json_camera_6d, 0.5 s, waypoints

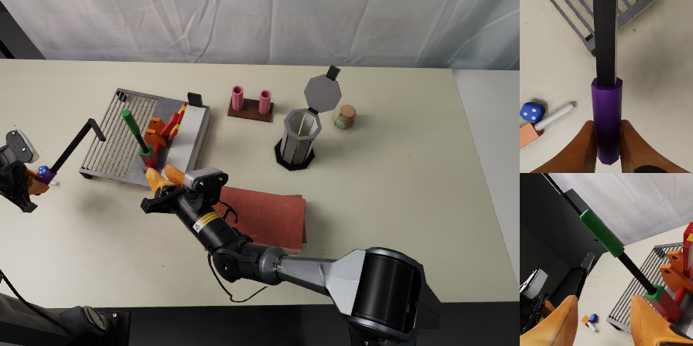R -189 -1 673, -67 -65 37, 57 -12 81, 40. L -487 25 776, 21 19 96, 65 71 -28, 19. Camera 847, 5 -41 -91
{"right": {"position": [-0.189, -0.001, 0.673], "rotation": [0.477, -0.754, -0.452, 0.573, -0.123, 0.810], "gripper": 0.040}, "left": {"position": [-0.487, 0.025, 0.776], "rotation": [0.732, -0.681, -0.023, 0.650, 0.708, -0.278], "gripper": 0.019}}

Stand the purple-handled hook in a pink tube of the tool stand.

{"right": {"position": [-0.189, -0.001, 0.673], "rotation": [0.478, -0.754, -0.451, 0.573, -0.122, 0.811], "gripper": 0.040}, "left": {"position": [-0.380, 0.059, 0.704], "rotation": [0.594, -0.750, -0.291, 0.751, 0.647, -0.131], "gripper": 0.000}}
